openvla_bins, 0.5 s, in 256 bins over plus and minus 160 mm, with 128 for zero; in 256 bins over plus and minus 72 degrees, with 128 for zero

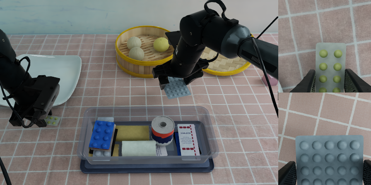R 98 -29 652, -9 46 88, 96 -19 19, 66. L -241 63 590, 18 70 70, -16 72 -68, 28. Camera 526, 0 -69 -73

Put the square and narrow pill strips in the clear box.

129 128 129 128 128 128 66 128 128 128 128 128 128 0
